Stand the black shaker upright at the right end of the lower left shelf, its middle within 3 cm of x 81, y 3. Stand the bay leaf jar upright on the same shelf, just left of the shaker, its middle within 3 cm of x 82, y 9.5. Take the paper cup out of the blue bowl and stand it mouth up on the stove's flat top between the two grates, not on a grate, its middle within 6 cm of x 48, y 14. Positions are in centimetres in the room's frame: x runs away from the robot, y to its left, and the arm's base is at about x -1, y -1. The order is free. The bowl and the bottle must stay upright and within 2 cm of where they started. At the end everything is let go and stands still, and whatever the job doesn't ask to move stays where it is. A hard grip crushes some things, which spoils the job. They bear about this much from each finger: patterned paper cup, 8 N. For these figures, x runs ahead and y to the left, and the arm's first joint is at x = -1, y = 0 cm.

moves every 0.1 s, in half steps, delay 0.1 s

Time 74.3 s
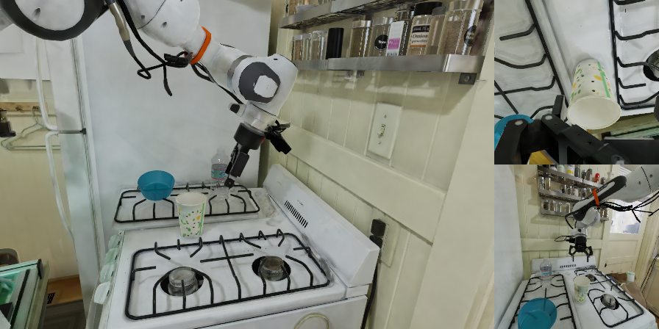C518 R489576436462593499504500400087e427478363

hold
hold
hold
hold
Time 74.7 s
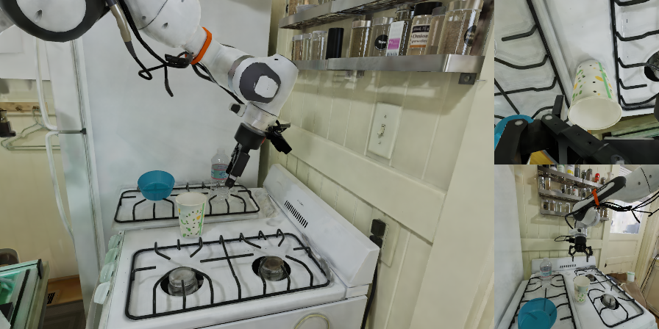C518 R489576437462593499504501400087e427478363

hold
hold
hold
hold
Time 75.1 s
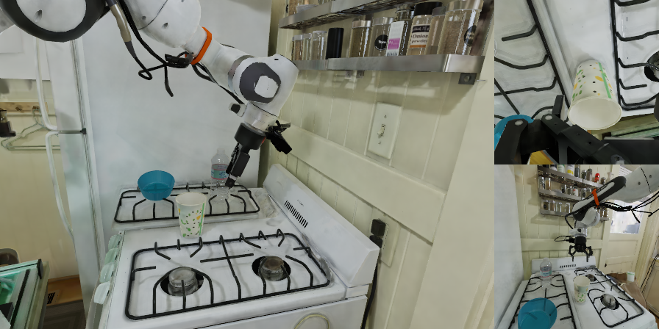C518 R489576437462593499504501400087e427478363

done
